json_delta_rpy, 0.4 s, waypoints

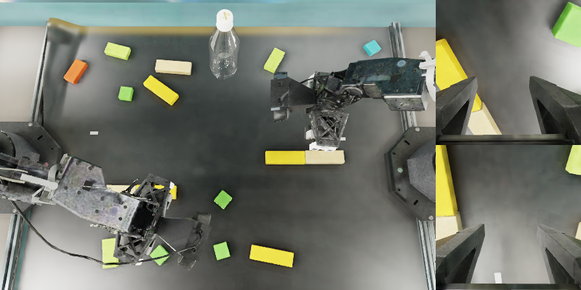R 100 -188 46, 0 10 -100, 100 -4 -1, 42. L -108 136 51, 0 1 -100, -94 34 0, 43. Camera -134 0 704, 27 1 -96, 2 -100 -1

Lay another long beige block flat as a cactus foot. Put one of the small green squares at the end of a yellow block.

{"right": {"position": {"x": 64.1, "y": -45.9, "z": -2.2}, "rotation": {"roll": -4.7, "pitch": -0.1, "yaw": -3.1}, "grip": 0.65}, "left": {"position": {"x": -62.3, "y": -11.8, "z": -4.6}, "rotation": {"roll": -0.5, "pitch": 0.0, "yaw": -19.6}, "grip": 0.65}}
